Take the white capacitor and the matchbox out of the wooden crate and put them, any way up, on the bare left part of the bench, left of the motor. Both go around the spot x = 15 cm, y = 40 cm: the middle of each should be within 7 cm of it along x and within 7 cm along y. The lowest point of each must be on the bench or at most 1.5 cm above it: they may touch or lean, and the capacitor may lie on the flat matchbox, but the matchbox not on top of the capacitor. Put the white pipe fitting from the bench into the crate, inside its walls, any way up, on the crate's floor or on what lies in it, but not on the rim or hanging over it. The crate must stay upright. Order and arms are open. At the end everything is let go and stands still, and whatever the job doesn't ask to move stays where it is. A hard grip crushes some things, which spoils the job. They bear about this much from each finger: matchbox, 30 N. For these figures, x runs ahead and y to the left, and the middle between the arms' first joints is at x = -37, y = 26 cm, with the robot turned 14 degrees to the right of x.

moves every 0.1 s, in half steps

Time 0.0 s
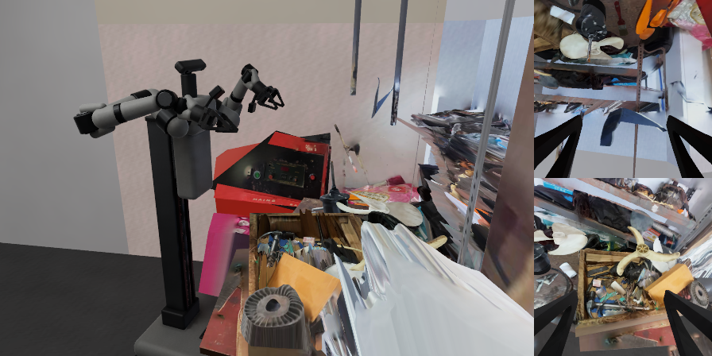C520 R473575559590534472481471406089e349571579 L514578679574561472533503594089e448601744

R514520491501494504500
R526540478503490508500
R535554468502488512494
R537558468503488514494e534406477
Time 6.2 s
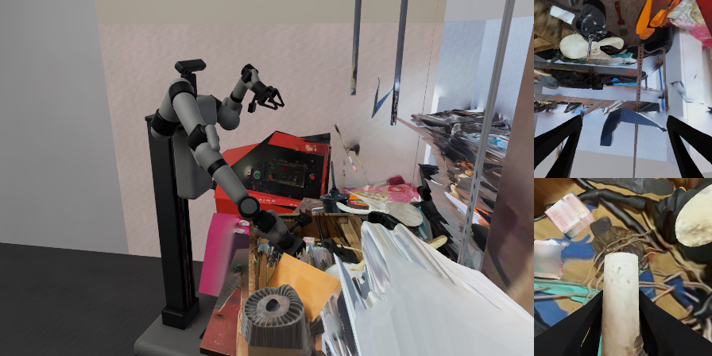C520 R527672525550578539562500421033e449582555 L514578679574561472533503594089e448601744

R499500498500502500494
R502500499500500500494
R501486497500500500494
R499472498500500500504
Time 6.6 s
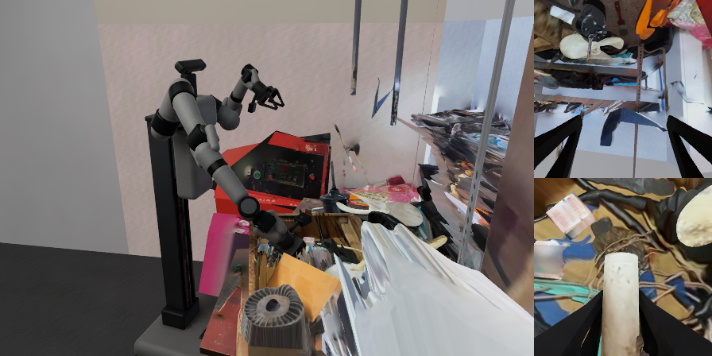C520 R527672526549578540562501422033e448581555 L514578679574561472533503594089e448601744

R499454498
R506436492
R509416507
R510402528
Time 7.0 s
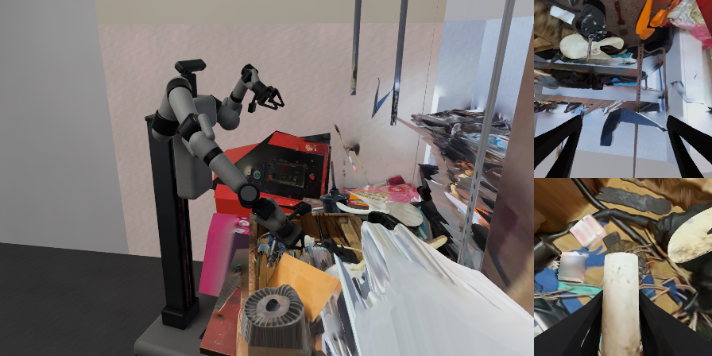C520 R526661528548578540562502422033e443571552 L514578679574561472533503594089e448601744

R513404542
R517412541
R507450521
R504480505
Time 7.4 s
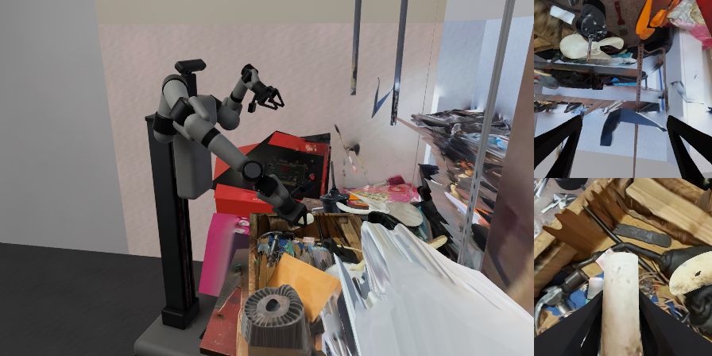C520 R528648536549577540563501422033e437560551 L514578679574561472533503594089e448601744

R500496494
R500498494
R501500496
hold
R504498522
R507496550
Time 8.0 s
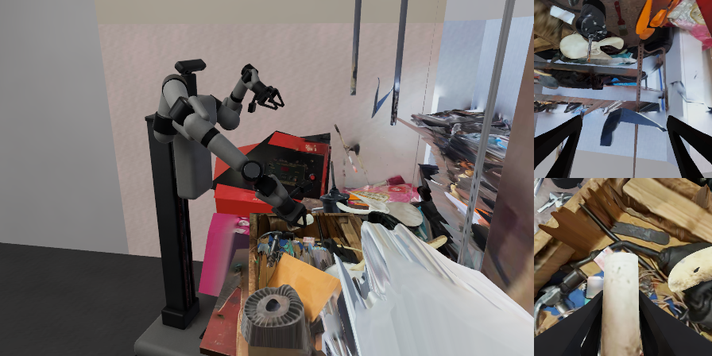C520 R527649537549578538561501421033e437559551 L514578679574561472533503594089e448601744

R510492575
R517484577
R516482575
R510490545
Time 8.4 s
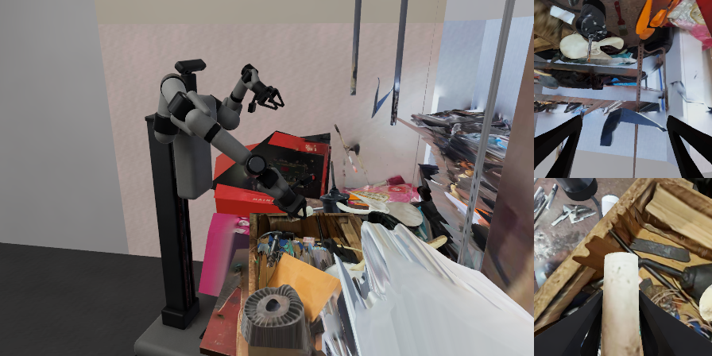C520 R529647551550578539561501421033e436556552 L514578679574561472533503594089e448601744

R511492549
R511492562
R512490581
R513490559
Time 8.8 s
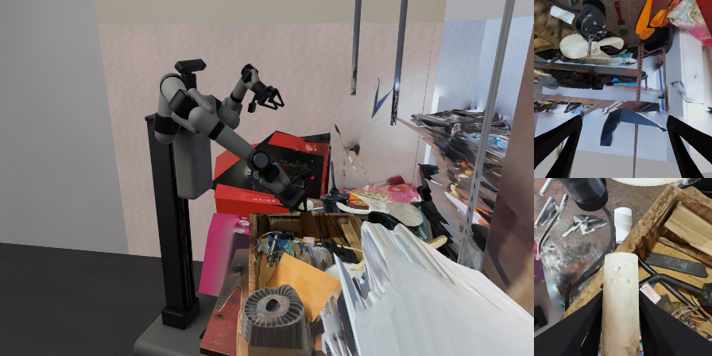C520 R531647563550578539561501421033e437554553 L514578679574561472533503594089e448601744

R511490555
R510492564
R511492579
R511492560
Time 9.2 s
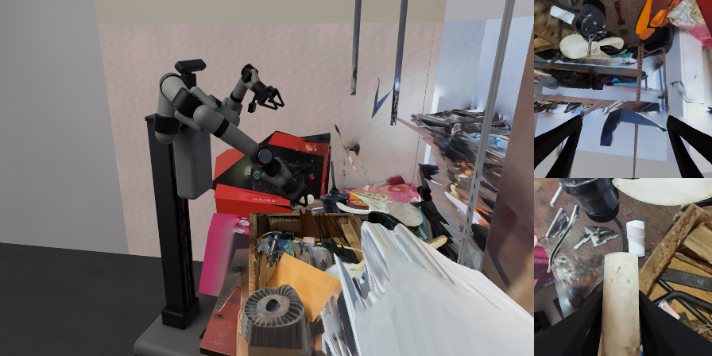C520 R532646574550578539561501421033e439553555 L514578679574561472533503594089e448601744

R511494555
R514496563
R516496579
R511496566
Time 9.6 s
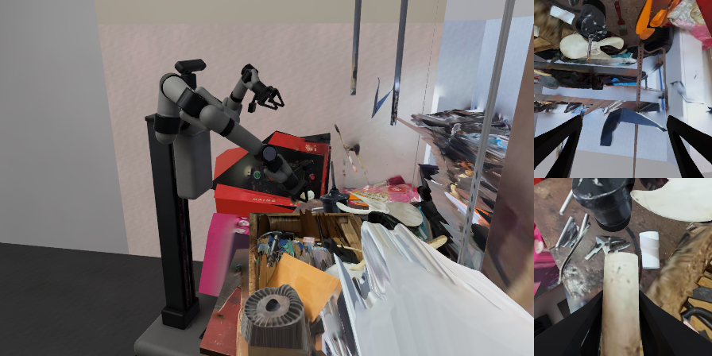C520 R534647586549578539561501421033e443553557 L514578679574561472533503594089e448601744

R515496559
R516500562
R518502581
R512500570
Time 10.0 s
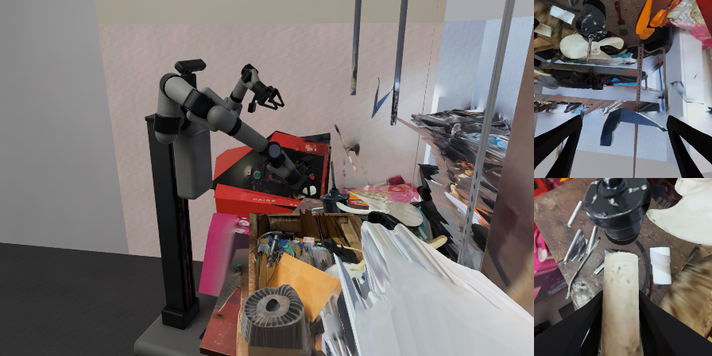C520 R537646597550578538561500421033e447555559 L514578679574561472533503594089e448601744

R511508562
R514512563
R518514579
R513508561
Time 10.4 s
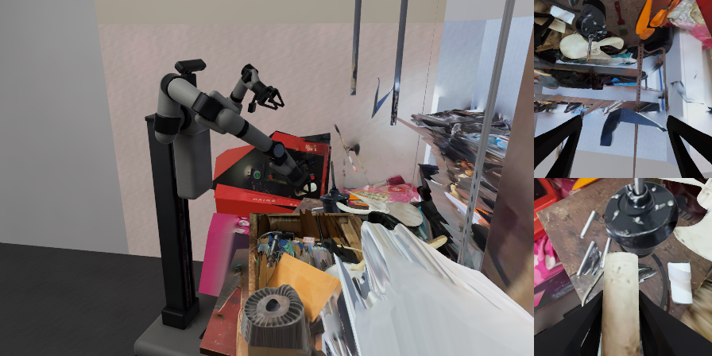C520 R539649610549578539562500422033e453558563 L514578679574561472533503594089e448601744

R516512550
R521516554
R524518572
R514512563
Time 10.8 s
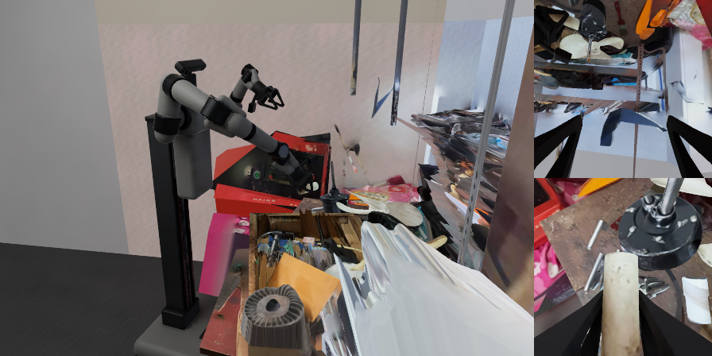C520 R542652621549578539562500421033e459562568 L514578679574561472533503594089e448601744

R515514554
R521520552
R524524568
R513516561
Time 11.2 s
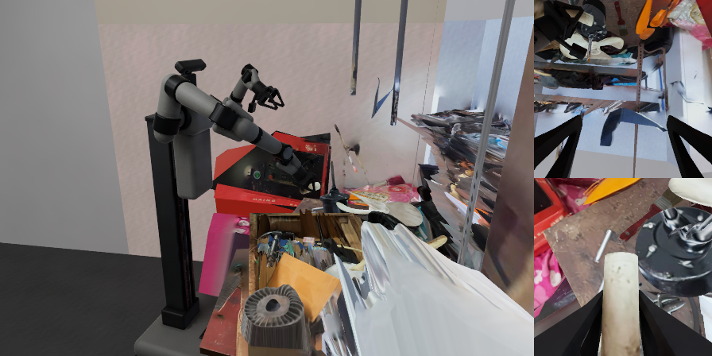C520 R545656631550578539562500421033e465568574 L514578679574561472533503594089e448601744

R516516556
R522520556
R524524568
R511514562
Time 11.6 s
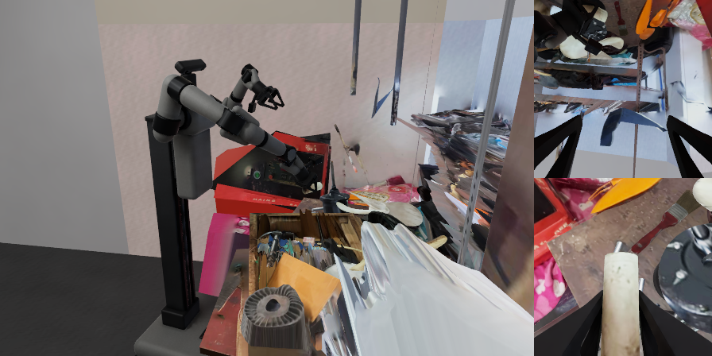C520 R549660642549578539561501421033e470573582 L514578679574561472533503594089e448601744

R514514557
R522520556e522520556
R524526568e522526568
R510516564
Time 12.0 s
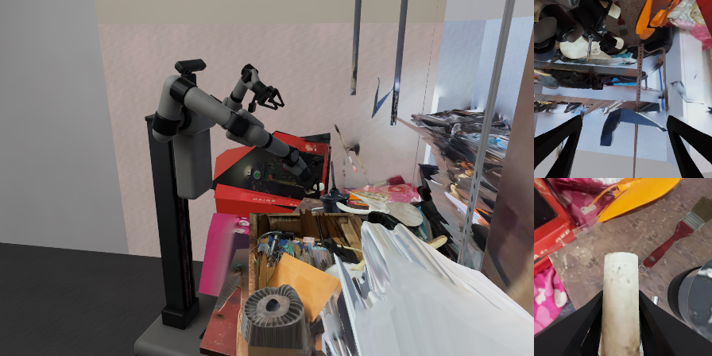C520 R552664652549578538561500421033e473578592 L514578679574561472533503594089e448601744

R511520560
R520528555
R521536565
R506522564504494501500
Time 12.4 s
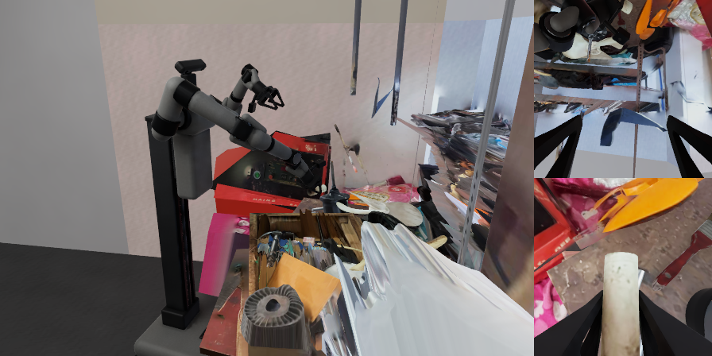C520 R556670661551578537561499420033e475584602 L514578679574561472533503594089e448601744

R502532554504494501500
R508546535
R504552528
R497534533
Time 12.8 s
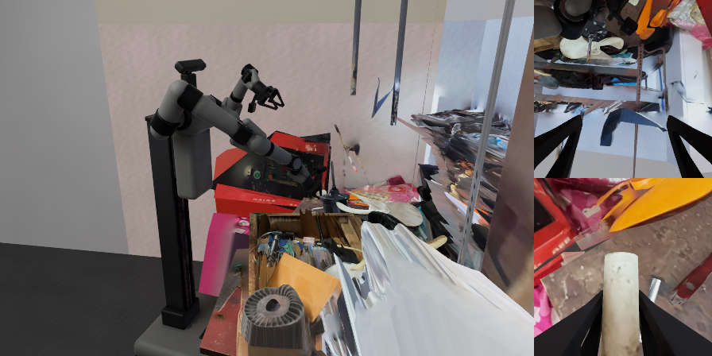C520 R558678665550578537561499421033e475589612 L514578679574561472533503594089e448601744

R498524530
R500524517
R499524509
R497520510
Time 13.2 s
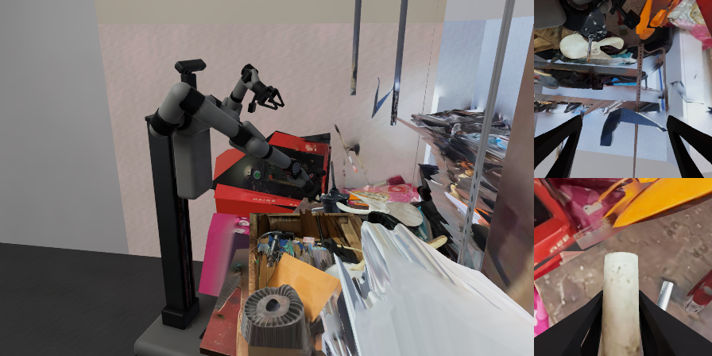C520 R558684666550578537561499421033e474592618 L514578679574561472533503594089e448601744

R498510513
R499508515
R500508513
R498512511e501508508
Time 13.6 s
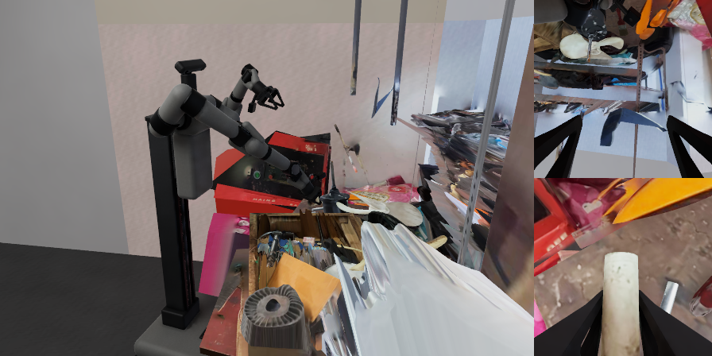C520 R558686667550578538561498421033e473593621 L514578679574561472533503594089e448601744

R498512511e503508508
R496512508
R494508506503498501516
R497500510503498501516
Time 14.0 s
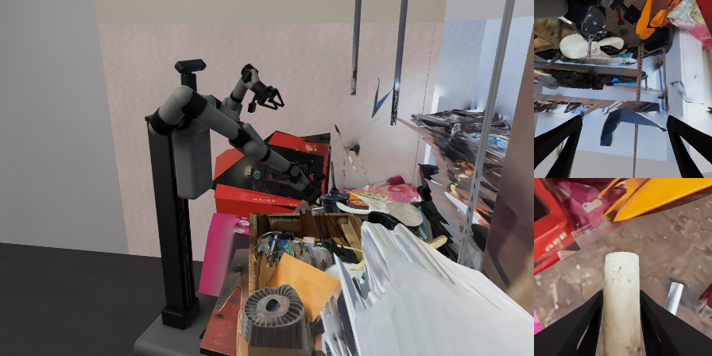C520 R558688667550578538561499421041e473594622 L514578679574561472533503594089e448601744

R500498511503498501512
R500498506e502502495
R498498511e500506489
hold
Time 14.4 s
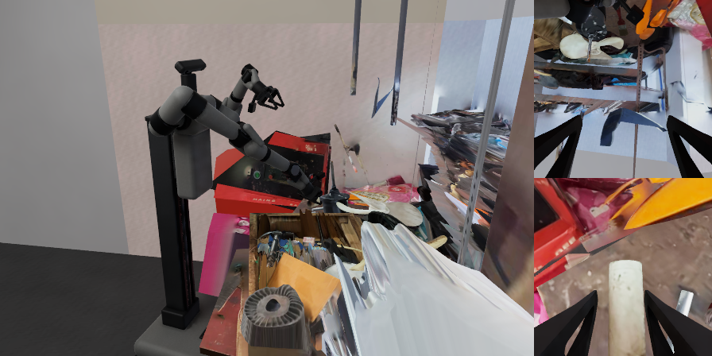C520 R558687670549577541563501422048e474594622 L514578679574561472533503594089e448601744

R501502491
R501500496
hold
hold
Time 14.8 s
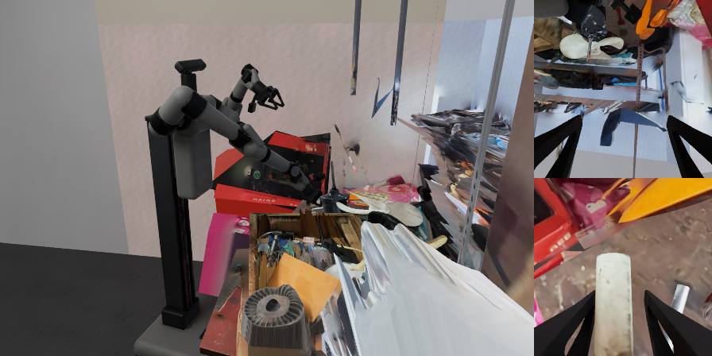C520 R558688668549577540562500422048e474594622 L514578679574561472533503594089e448601744

R501498504
hold
hold
hold
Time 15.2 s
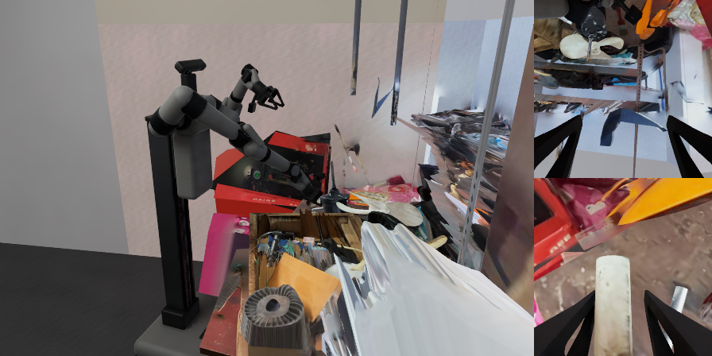C520 R558687668550577540562500422048e474594621 L514578679574561472533503594089e448601744

hold
R500488500500500500508
R500474500500500500508
R503454497499500498505
R505448490e508486440
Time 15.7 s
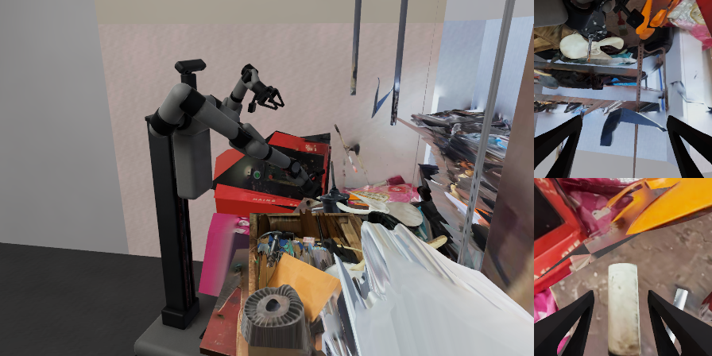C520 R557681671549577541562502422056e474593615 L514578679574561472533503594089e448601744

R493440492496496499500
R485432495494492500500
R477424466492488501500
R470424434490484501500
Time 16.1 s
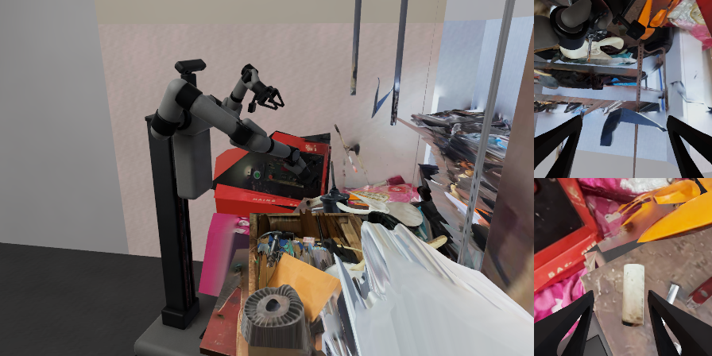C520 R551667670544579543569502427056e475586602 L514578679574561472533503594089e448601744

R481448405489488500500
R491470403492492501500
R486480418494490502500
R487486452496492501500
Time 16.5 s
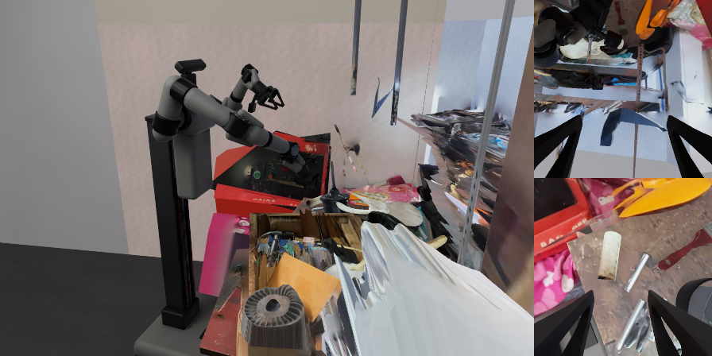C520 R548662652541582541573498431056e473576588 L514578679574561472533503594089e448601744

R489482453496492501500
R483478447497488503500
R484474431496488501500
R496482442496494499500
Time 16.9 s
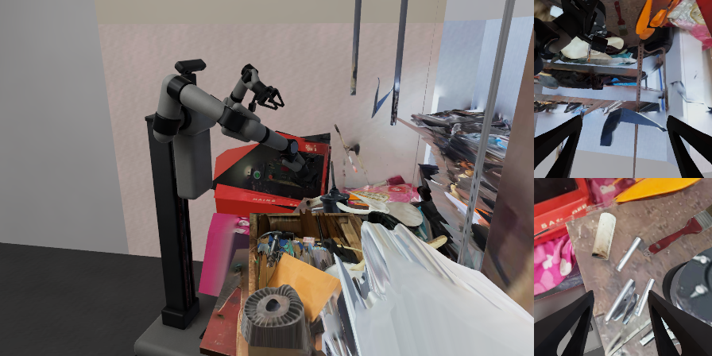C520 R546658641537583541577497436056e469570581 L514578679574561472533503594089e448601744

R493482450496492501500
R486480448499486503500
R485474433498486501500
R494482441496494499500
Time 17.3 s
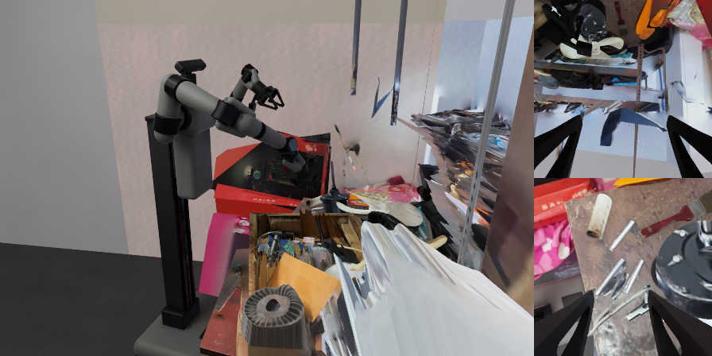C520 R543655630533585542581497441056e465564575 L514578679574561472533503594089e448601744

R493484450496492501505
R487482452498486501505
R486478433496488501500
R494486443496494501500
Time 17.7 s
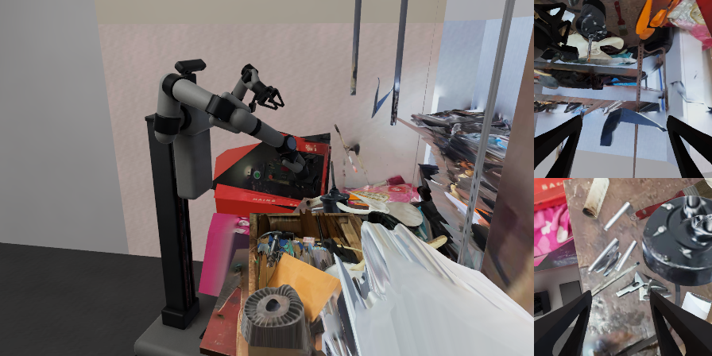C520 R541653618529586541584497446060e461560571 L514578679574561472533503594089e448601744

R495484451496492501500
R491484446496488501500
R491482427496488501500
R496488440496492501500
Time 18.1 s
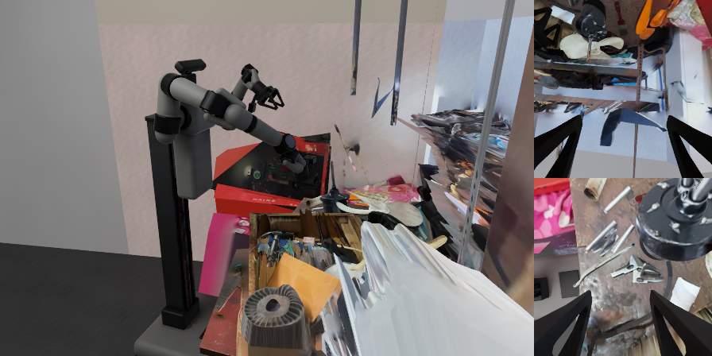C520 R539650608524587542588498453060e458556568 L514578679574561472533503594089e448601744

R497490444496494499500
R496488440496490501500
R495486425496488501500
R498488435496494499500
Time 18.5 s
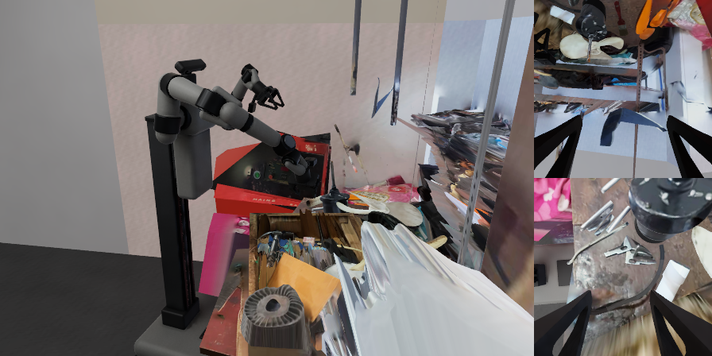C520 R538649596521589541591497458060e455554566 L514578679574561472533503594089e448601744

R496492442496492501500
R496492440497488503500
R498492424494490502500
R497494444496494501500
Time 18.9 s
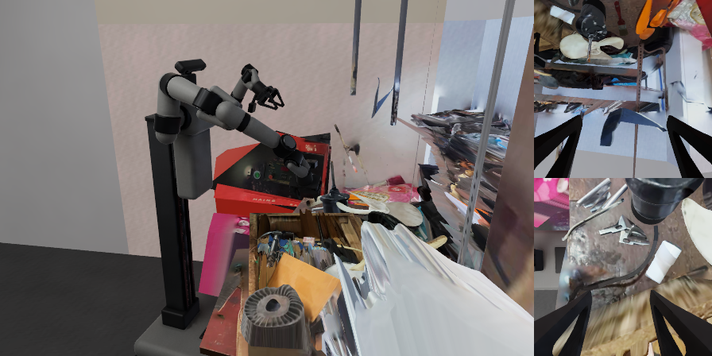C520 R538647584518590540593497464060e453554564 L514578679574561472533503594089e448601744

R496496448496492501500
R496500440497488503500
R496502425495488504500
R497502450499494503500
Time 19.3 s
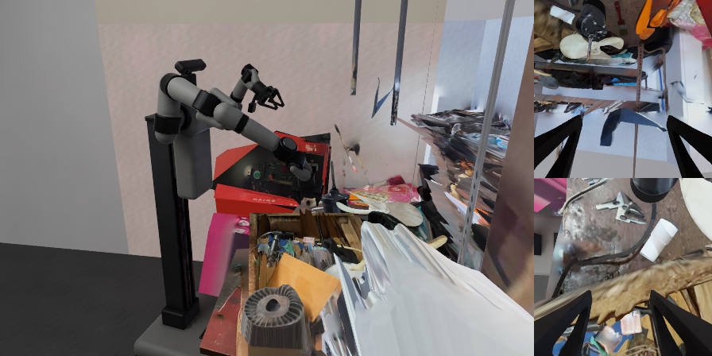C520 R537647571514592538595497470060e453556563 L514578679574561472533503594089e448601744

R496508455499492503505
R495516444497488503505
R495522425495490504500
R493518456499492504500
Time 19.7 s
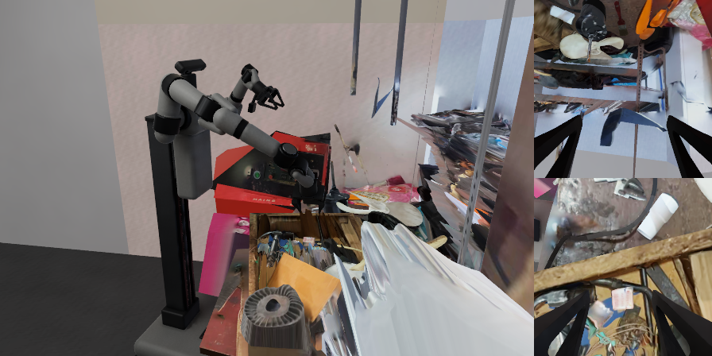C520 R537649558511593536597498476064e455560563 L514578679574561472533503594089e448601744

R494532470499492504500
R499540479499488503500
R496546476497490503500
R493542479498492505500
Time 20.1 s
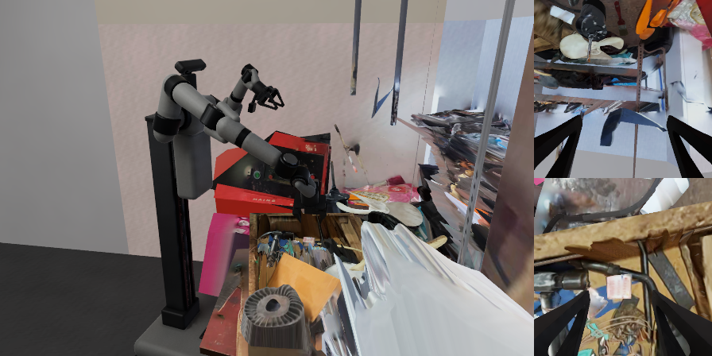C520 R537655552508593535598498481064e459567565 L514578679574561472533503594089e448601744

R496528489499494504500
R498524501
R497522503501494502500
R497522503
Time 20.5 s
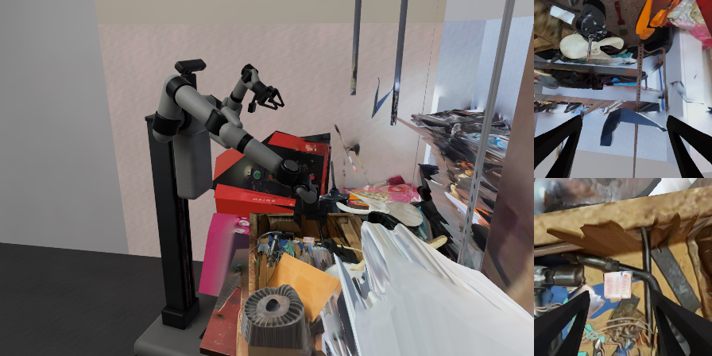C520 R537660551507594534599499484064e462572568 L514578679574561472533503594089e448601744

R495520504
R495518504499496503500
R496518501
R498518501501496502500
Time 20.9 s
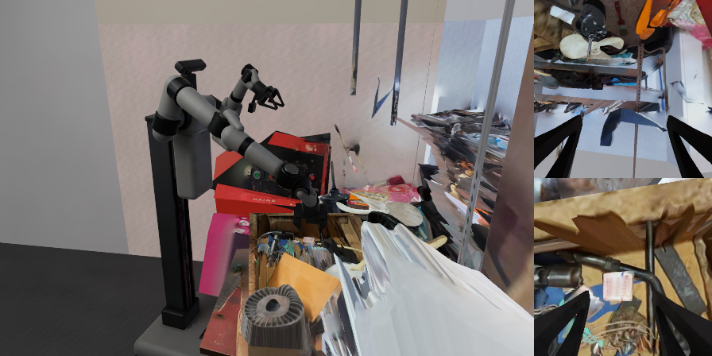C520 R537662551506594534599499485064e463574569 L514578679574561472533503594089e448601744

R497514503
R494510506
R496504506
R498502505
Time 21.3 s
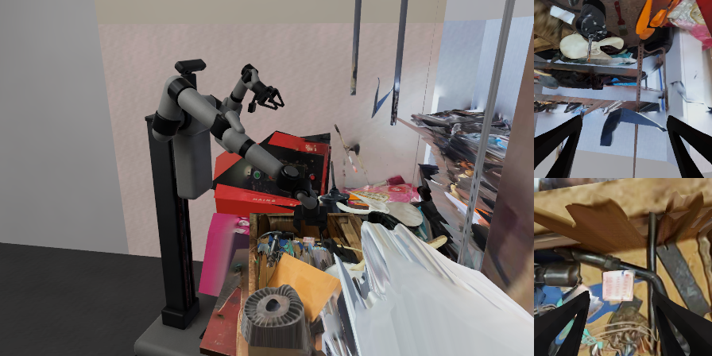C520 R537664550505594534599499486064e465576571 L514578679574561472533503594089e448601744

R498502505
R498502505
R497502503
hold
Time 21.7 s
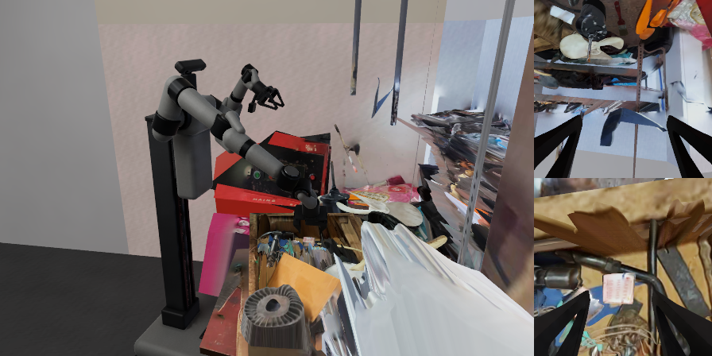C520 R537664551505594534599500487064e465576571 L514578679574561472533503594089e448601744

hold
hold
hold
R498512501500504500500
R497528503500508500500
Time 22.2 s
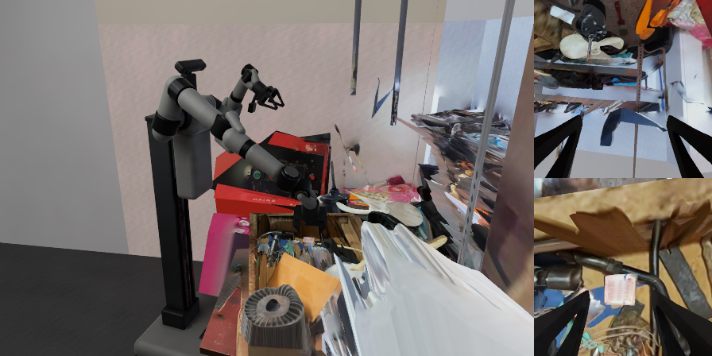C520 R536665551504594534599500486064e465576571 L514578679574561472533503594089e448601744

R499538503499508498500
R498542501
R501534497
R503528501
